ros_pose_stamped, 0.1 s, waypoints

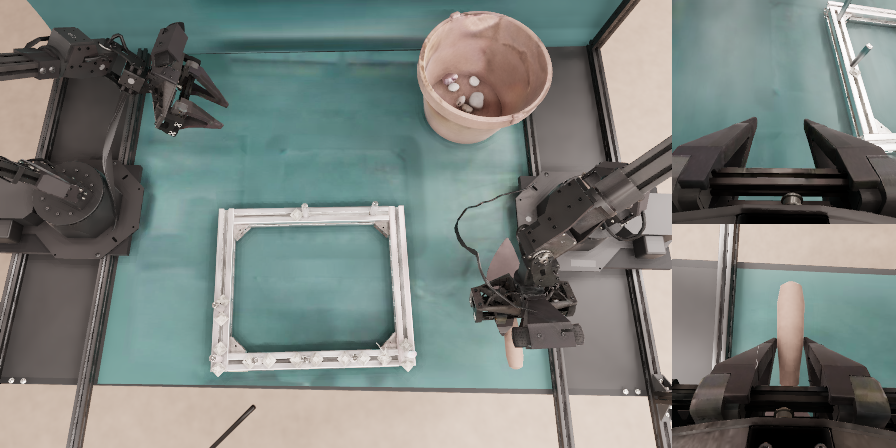R -219 -315 83, -48 -13 -87, -8 99 -10, 26. L 160 210 123, -13 -82 -56, -98 4 18, 45. Camera -302 -6 895, 31 -1 -95, 2 -100 1
right_pose: {position: {x: -0.2187, y: -0.3152, z: 0.0830}, orientation: {x: 0.027, y: -0.966, z: 0.060, w: 0.252}}
right_gripper: {position: 0.0257}
left_pose: {position: {x: 0.1596, y: 0.2097, z: 0.1231}, orientation: {x: 0.641, y: -0.608, z: 0.263, w: 0.387}}
left_gripper: {position: 0.0450}

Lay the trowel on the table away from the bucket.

right_pose: {position: {x: -0.2328, y: -0.3572, z: 0.0508}, orientation: {x: 0.065, y: -0.963, z: 0.080, w: 0.250}}
right_gripper: {position: 0.0000}
left_pose: {position: {x: 0.1598, y: 0.2101, z: 0.1234}, orientation: {x: 0.640, y: -0.609, z: 0.268, w: 0.384}}
left_gripper: {position: 0.0455}
